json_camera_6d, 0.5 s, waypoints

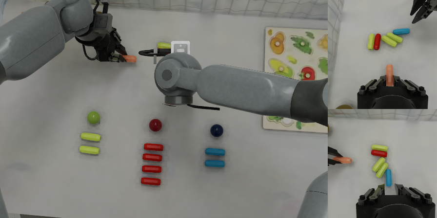R 34 -75 1306, 0 -3 100, 100 -1 0, 26. L -107 -140 1361, 38 25 89, -10 97 -23, 17. Camera 1331, 0 -23 -97
{"right": {"position": [0.034, -0.075, 1.306], "rotation": [-0.009, -1.000, -0.028, 1.000, -0.009, 0.004], "gripper": 0.026}, "left": {"position": [-0.107, -0.140, 1.361], "rotation": [0.919, -0.002, -0.394, -0.095, 0.969, -0.228], "gripper": 0.017}}

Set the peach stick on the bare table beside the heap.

{"right": {"position": [0.034, -0.080, 1.373], "rotation": [-0.001, -0.999, -0.034, 1.000, -0.001, -0.006], "gripper": 0.027}, "left": {"position": [-0.107, -0.134, 1.384], "rotation": [0.920, -0.006, -0.392, -0.093, 0.968, -0.231], "gripper": 0.000}}
